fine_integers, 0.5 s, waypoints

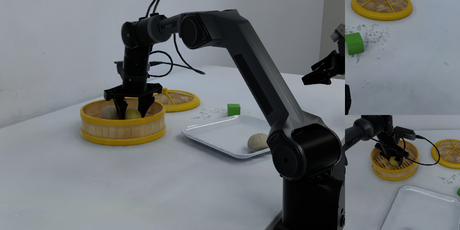R 169 -291 120, 90 1 -43, 7 -99 11, 100. L 501 79 43, 25 -15 -96, 49 87 -1, 44. Camera -192 984 387, 51 -81 -29, -85 -53 0
16903,-29073,12030,26035,1784,16400,9980,50149,7851,4334,7241,27599,-1163,4441

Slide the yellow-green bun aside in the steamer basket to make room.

16904,-29074,12032,26035,1784,16400,9980,49246,10778,5641,9129,27350,-1304,3328
